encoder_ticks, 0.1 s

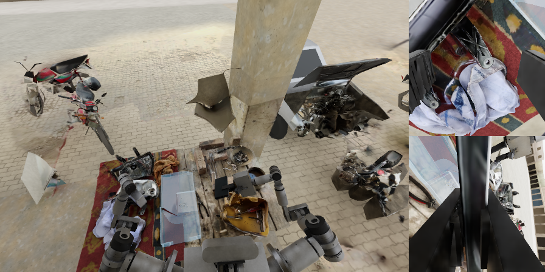R joints 134 -81 -78 -101 78 95 -102, 342 -70 273, 4 90 -44, 40 39 83, 9. L joints 46 74 -94 -113 -51 147 -9, 345 450 159, 0 0 -100, -67 -74 0, 72. Camera -122 73 1206, 70 -4 -72, -7 -100 -1
3567,1130,1159,901,2936,3127,891,9,2568,2889,979,763,1472,3717,1943,72

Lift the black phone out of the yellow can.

3536,1105,1165,919,2950,3060,774,0,2568,2889,979,763,1472,3717,1943,72
